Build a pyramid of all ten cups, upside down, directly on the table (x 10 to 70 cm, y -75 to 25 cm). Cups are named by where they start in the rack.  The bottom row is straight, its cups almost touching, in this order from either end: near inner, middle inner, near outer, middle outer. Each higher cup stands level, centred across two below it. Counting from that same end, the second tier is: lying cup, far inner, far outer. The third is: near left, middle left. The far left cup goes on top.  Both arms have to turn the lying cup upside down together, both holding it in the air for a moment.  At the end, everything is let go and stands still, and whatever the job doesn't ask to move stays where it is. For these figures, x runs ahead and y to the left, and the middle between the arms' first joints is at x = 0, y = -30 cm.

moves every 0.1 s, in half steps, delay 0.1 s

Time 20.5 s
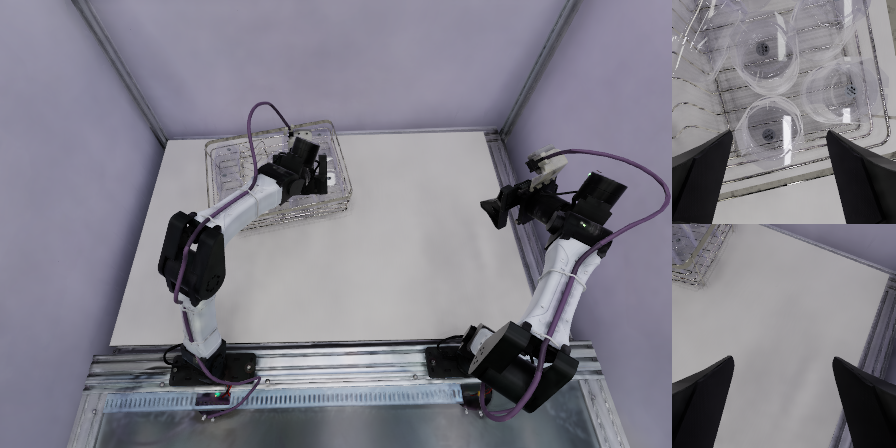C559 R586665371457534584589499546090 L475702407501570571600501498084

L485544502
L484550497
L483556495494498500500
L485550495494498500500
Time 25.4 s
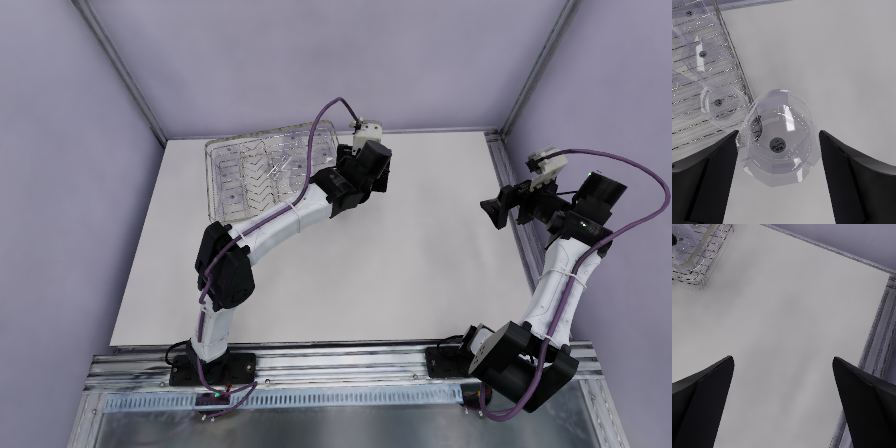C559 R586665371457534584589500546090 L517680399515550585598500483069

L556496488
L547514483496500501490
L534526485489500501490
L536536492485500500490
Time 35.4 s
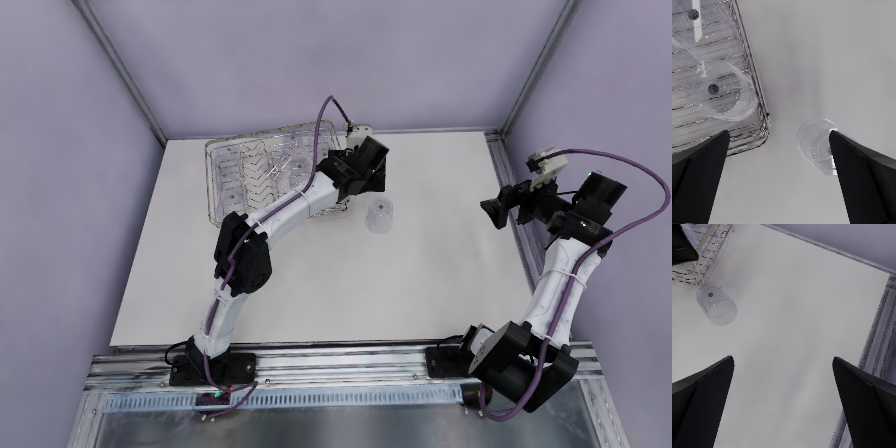C559 R586665371457534584589500546090 L509694405505565576600498495089

L433506536493492502500
L426506542493492502500
L440508534493494502500
L435510535491494503500
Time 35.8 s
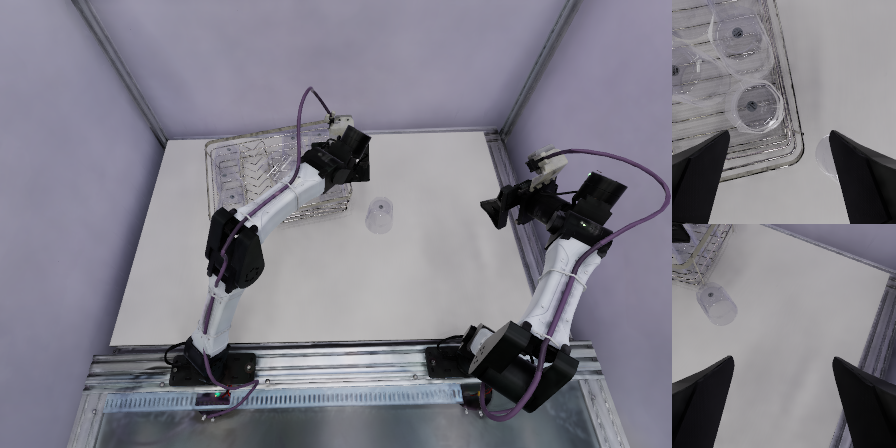C559 R586665371457534584589500546090 L497693413499566576600498503089

L436510533491494503500
L426508538491492503500
L441506534493494502500
L440508538494494500500
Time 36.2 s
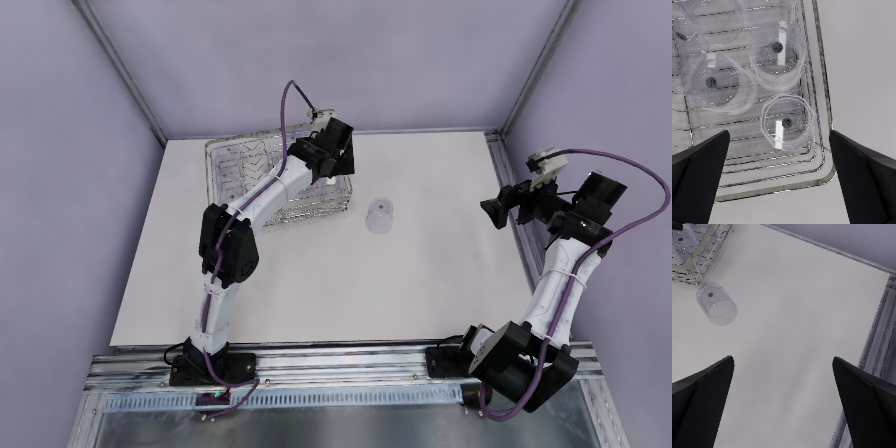C559 R586665371457534584589500546090 L487693417494567574600499509089

L448516534494496500500
L452522534492496500500
L450522533491496501500
L462522528493498502500
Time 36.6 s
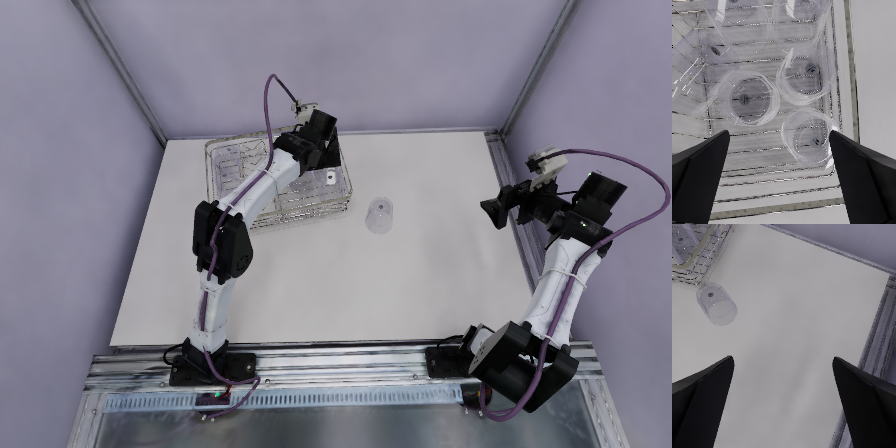C559 R586665371457534584589500546090 L479693421492568573599498514089

L473530525493500502500
L482540519491500503500
L483542520491500503500
L481544521491500503500
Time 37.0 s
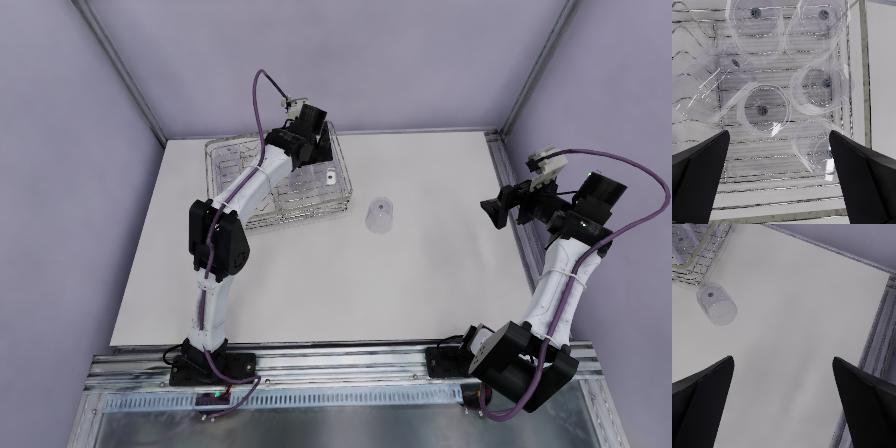C559 R586665371457534584589500546090 L475691423490567573599497516089

L481546521491500503500
L481550521489500503500
L482550519489500503500
L486548519489502503500
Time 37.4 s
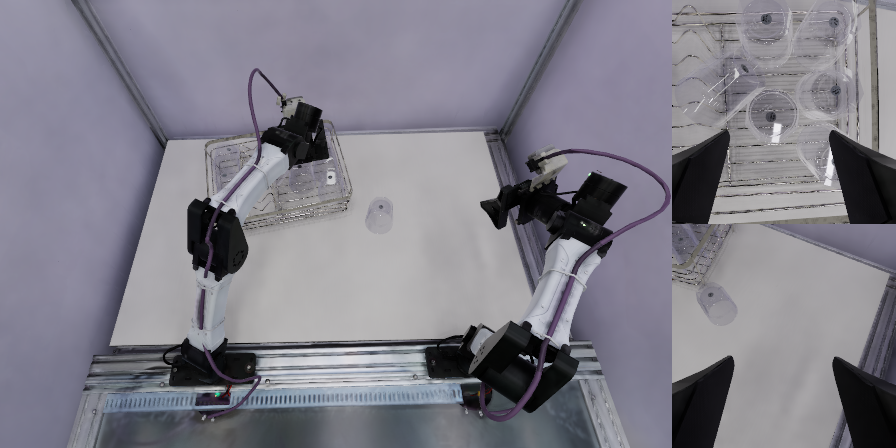C559 R586665371457534584589500546090 L472692425489568573598497517089

L492546514491502503500
L496544513491504503500
L498542512491504503500
L499542510491504503500
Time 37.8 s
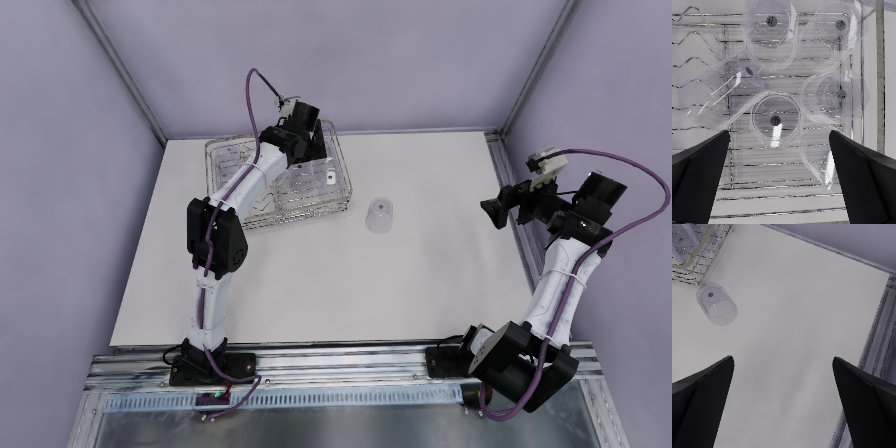C559 R586665371457534584589500546090 L471693425489568572598497518089

L498542512491504503500
L498542512491504503500
L497540510491502503500
L497530503493502502500
L498512499
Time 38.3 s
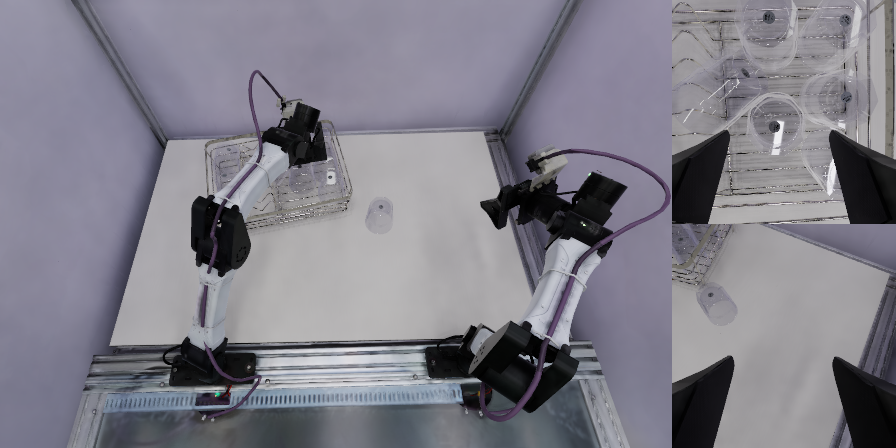C559 R586665371457534584589500546090 L471698427489570570599499517089

L501494498
L502492499
L500492500
L500492500
L500492500
L500492500
L500492500
L500492500
L500492500
L500492500
L497494503508494500491
L492494506514490502491
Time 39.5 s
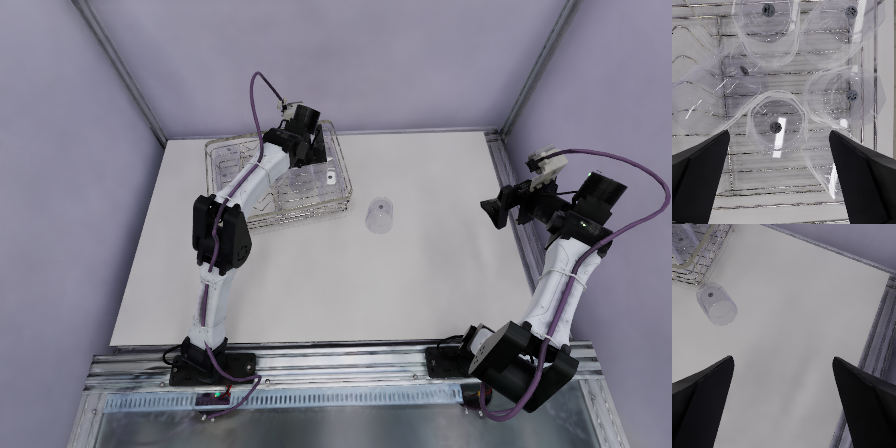C559 R586665371457534584589500546090 L471699427489571569599500516087

L491512508516488503492
L491520510516488503500
L496524513516488501500
L500518513515490500500
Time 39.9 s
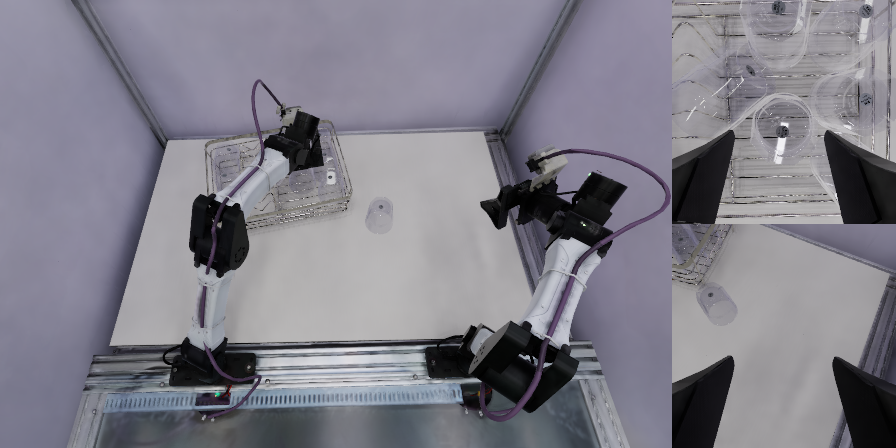C559 R586665371457534584589500546090 L469704427485569571598501519080

L503512511513492498500
L505506510511494497500
L504508507509494499500
L505508504507494498500
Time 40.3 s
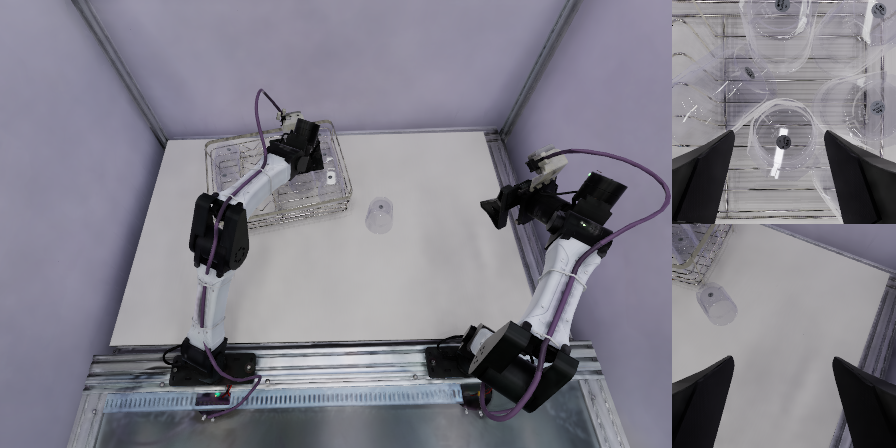C559 R586665371457534584589500546090 L469707428484566573598501521080

L504512501506494500500
L502518501504496499500
L502516499
L502508499
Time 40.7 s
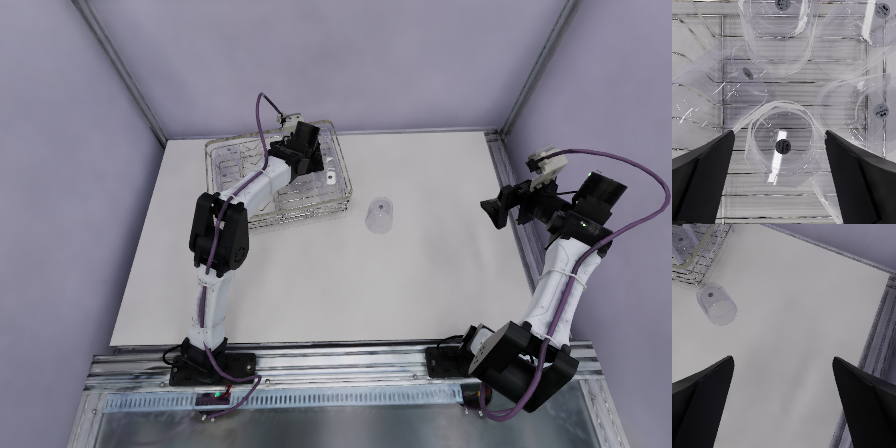C559 R586665371457534584589500546090 L469709429484566574598500521080

L506502500
L504502499
L504502499
L505502497
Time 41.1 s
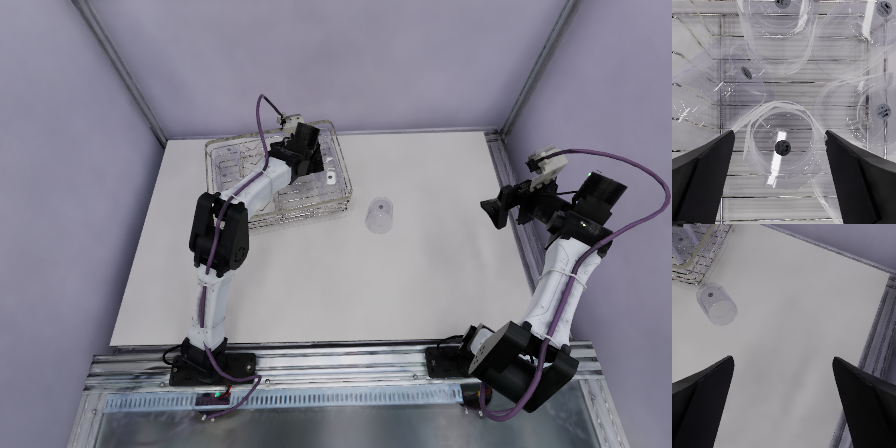C559 R586665371457534584589500546090 L469709429484565574598500521080

hold
hold
hold
hold
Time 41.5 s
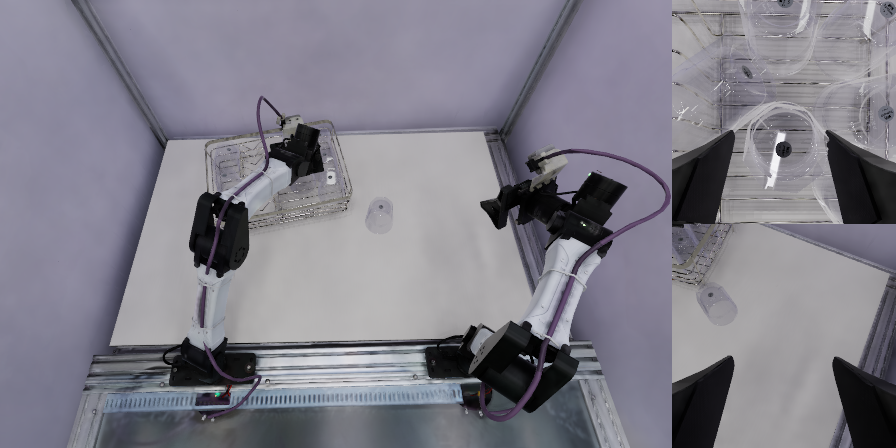C559 R586665371457534584589500546090 L468710429483565574597499523080

hold
L500498500500500500460
L500498500500500500460
L499500498499500502460
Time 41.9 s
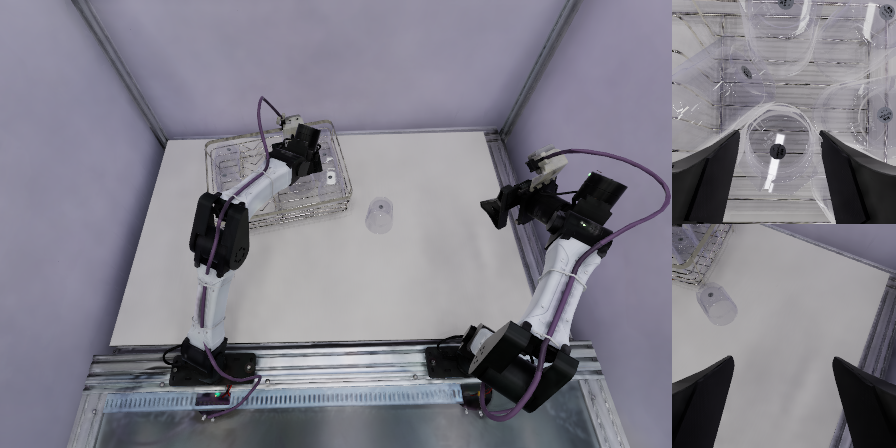C559 R586665371457534584589500546090 L469710429483564575597499523069

L499500498500500500460
L498498499500500500460
L498498499500500500460
L504486493
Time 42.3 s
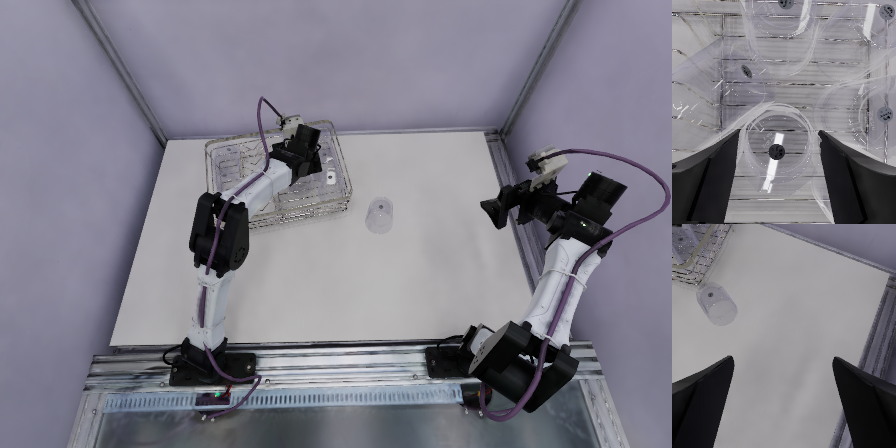C559 R586665371457534584589500546090 L469710429483564575597499523068

L508472486
L508440486
L508408488
L507372496
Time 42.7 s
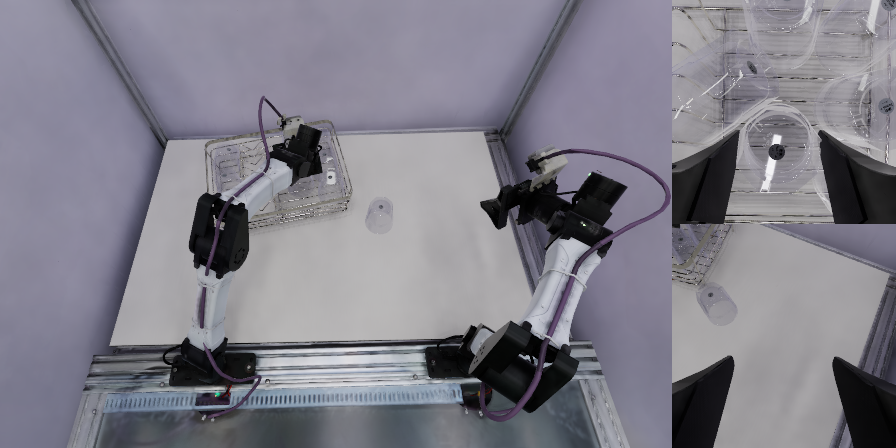C559 R586665371457534584589500546090 L469708426482566573597502523068

L504348501505498497490
L520356483505502497490
L535382460500508500490
L555444437493512502490
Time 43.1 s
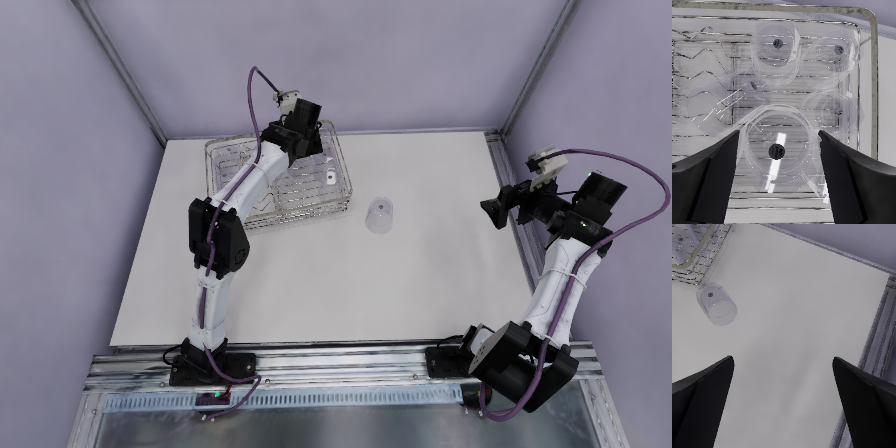C559 R586665371457534584589500546090 L471686428484562577597497523068

L569480425491516503490
L575492427493516502490
L549490450498510501490
L545488455500510500490
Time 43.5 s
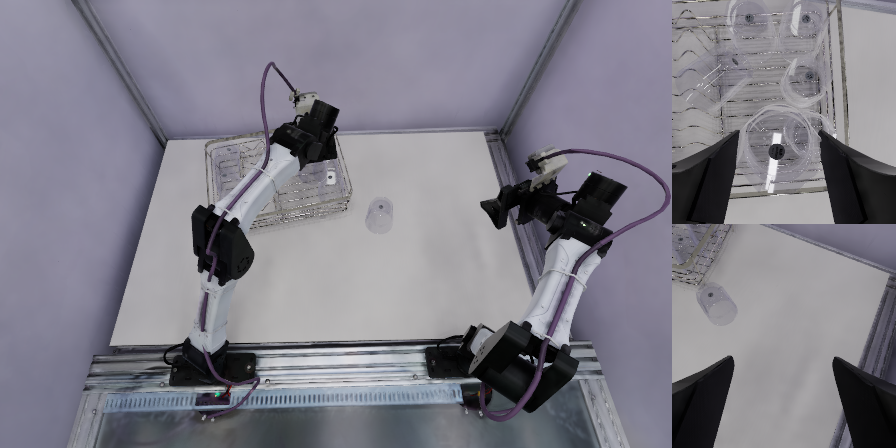C559 R586665371457534584589500546090 L484682416490565576599500513068

L547490456501510498490
L556492446501512498490
L547488462501508496490
L559484457503510497490
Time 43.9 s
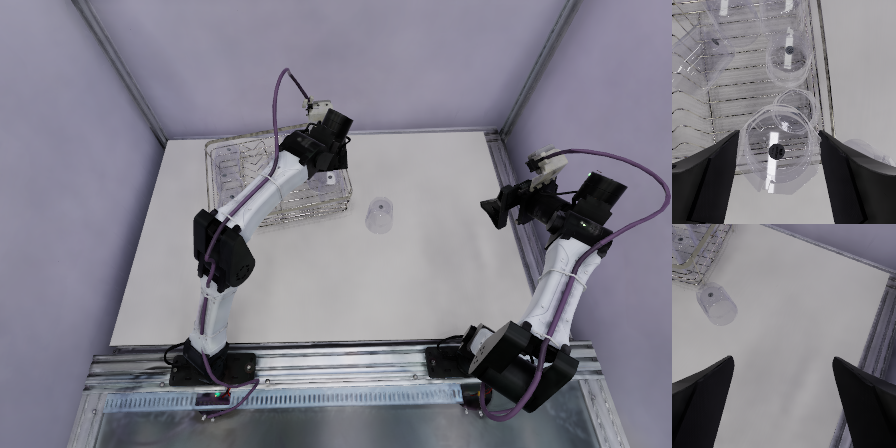C559 R586665371457534584589500546090 L491682409494565575600501507068

L560484455503510497490
L564486448502512499490
L546486460501508498490
L551486455501510498490
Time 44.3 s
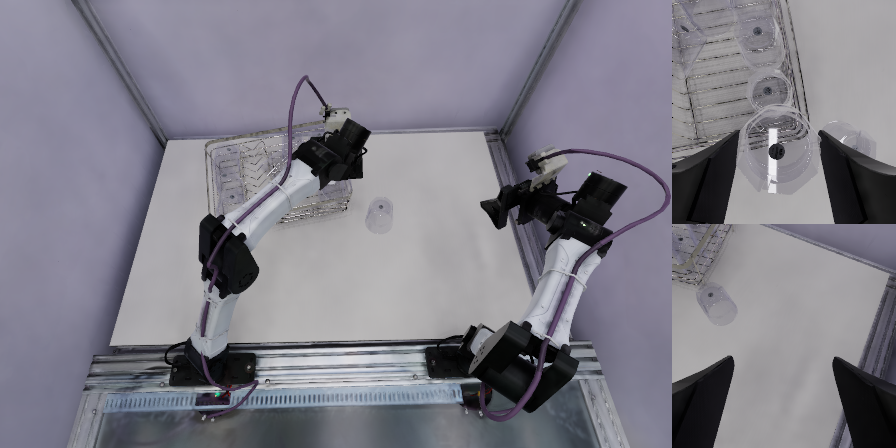C559 R586665371457534584589500546090 L501681402500565576600500500068

L552488453501510498490
L562486448501512498490
L545484461501508496490
L555488456501510496490
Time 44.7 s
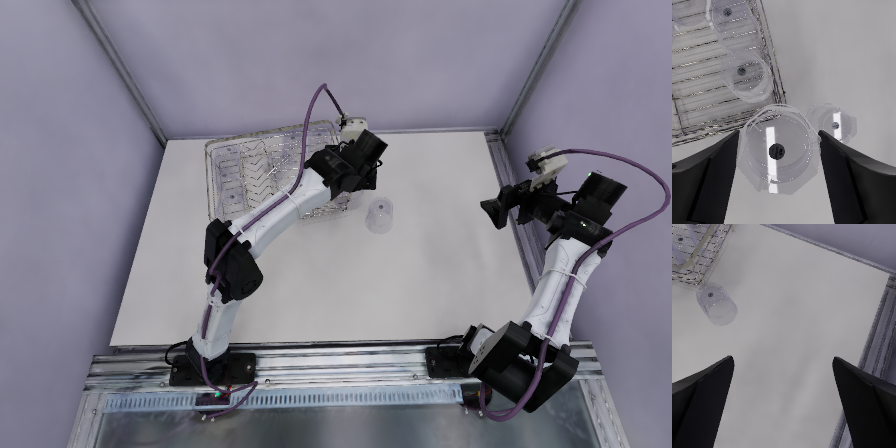C559 R586665371457534584589500546090 L509682394504566575600501493068

L556490459504510495490
L567492451504512495490
L552492466503508497490
L557506463501510496490
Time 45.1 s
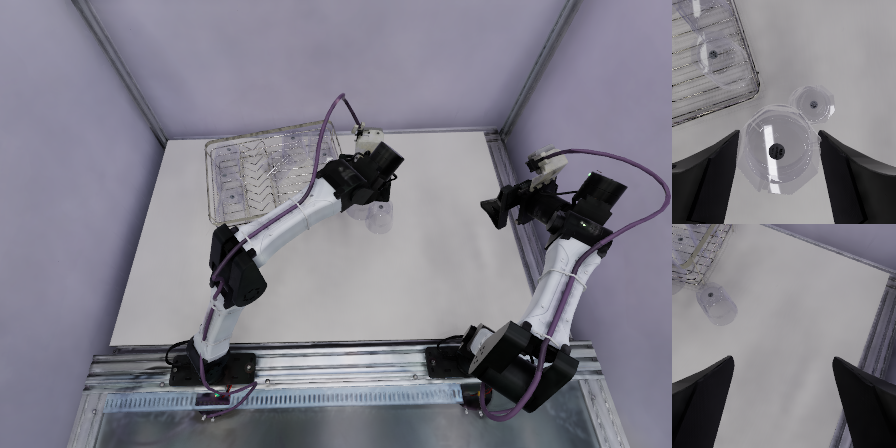C559 R586665371457534584589500546090 L517682387510566575599501486068

L551516470501508496490
L552524472501508496490
L548530479502506499490
L541532483
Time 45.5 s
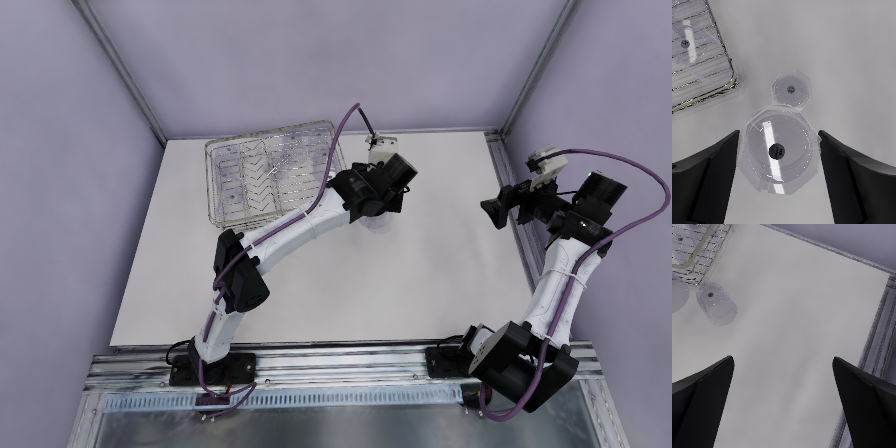C559 R586665371457534584589500546090 L522682382514565575598499482068

L537536488500504500490
L529540494
L526544497
L526544497499502502490
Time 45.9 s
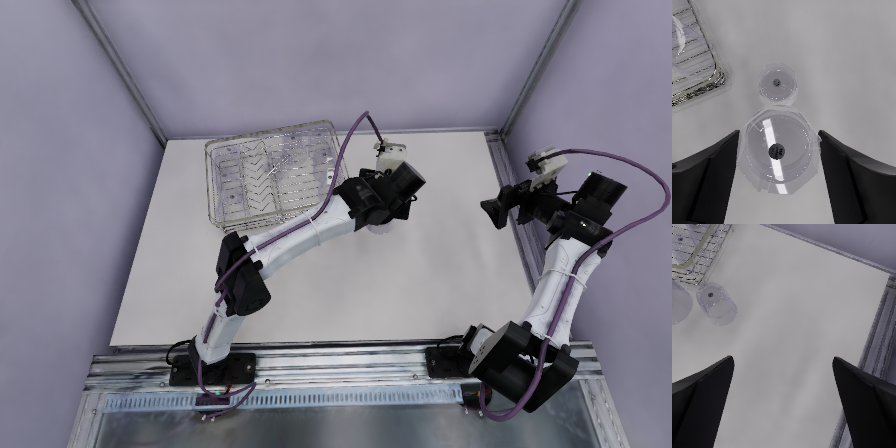C559 R586665371457534584589500546090 L526683378517564575598499480068

L526544496
L526548497
L526544497
L525540499
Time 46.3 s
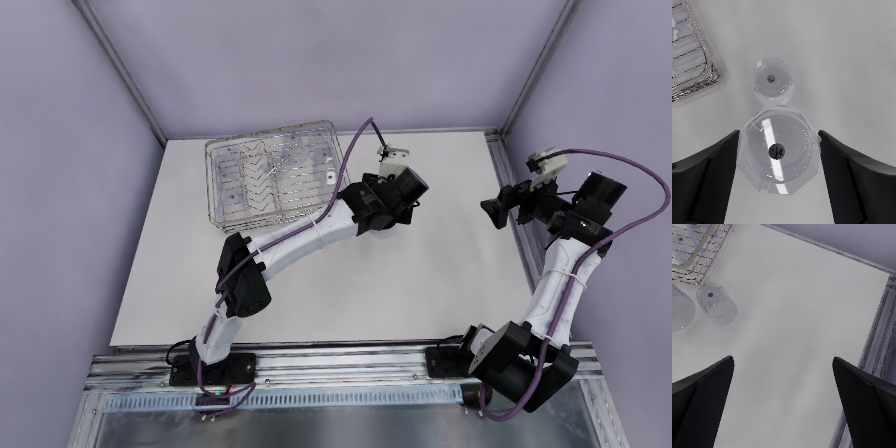C559 R586665371457534584589500546090 L528685377518564575598499478068

L520540502
L517540505
L515540507
L513538506
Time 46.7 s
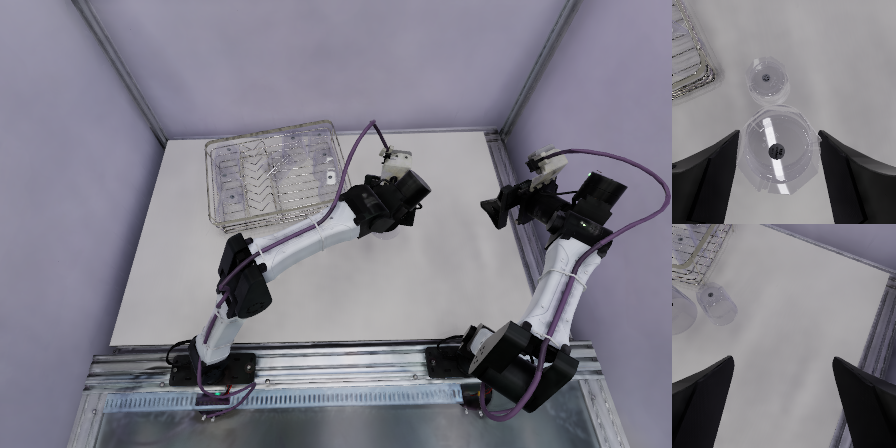C559 R586665371457534584589500546090 L529685376518564575598498478068

L513538506
L511534505
L508520502
L504502501
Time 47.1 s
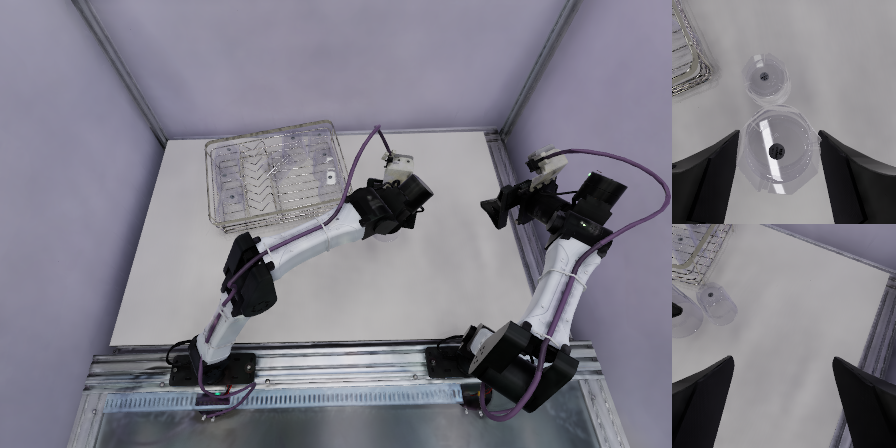C559 R586665371457534584589500546090 L530691377516565574598500479068

L502492501
L502490501
L500492500
L500492500
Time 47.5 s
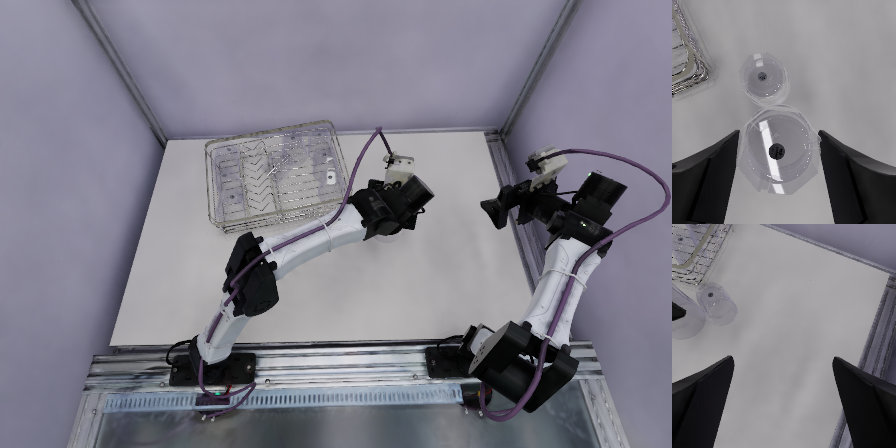C559 R586665371457534584589500546090 L531691377516565574598500479068

L500492500
L500492500
L500492500
L500492500
L500492500
L501516498
L501540496
L504570493
L503586490
L507572492501502496490
L511540499502502492490
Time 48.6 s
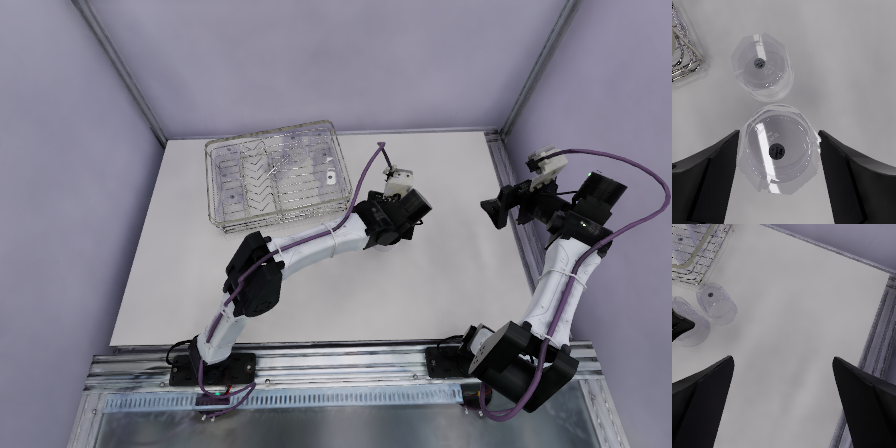C559 R586665371457534584589500546090 L530704375515567573598503478068

L510530503503500490490
L509528505502500492490
L504536501
L500540500
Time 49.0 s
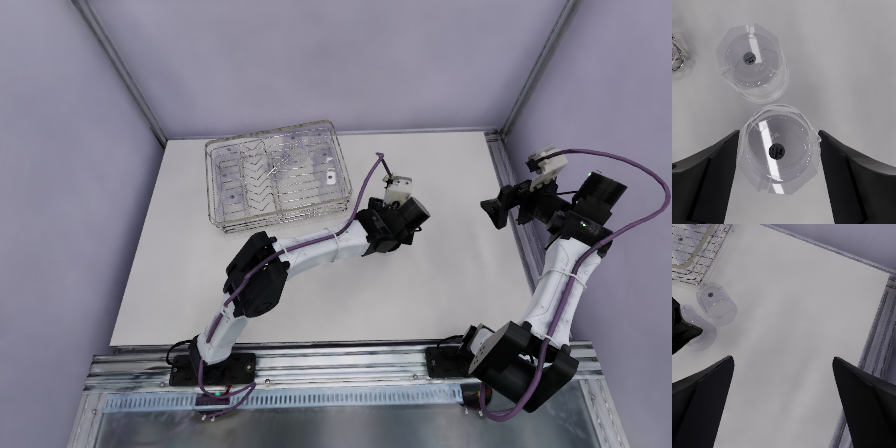C559 R586665371457534584589500546090 L532708376517565574598500478068

L500538500
L500532500
L498532501
L496538501
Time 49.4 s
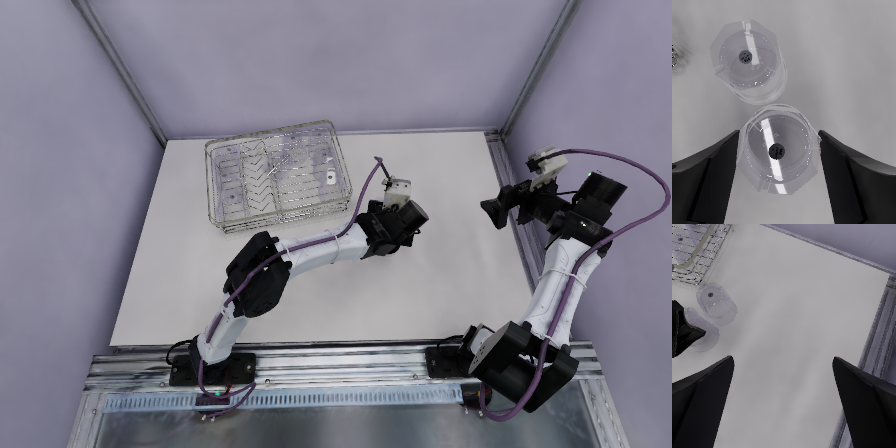C559 R586665371457534584589500546090 L532710376518564575598498478068

L494544500
L493548502
L493546504
L493544502
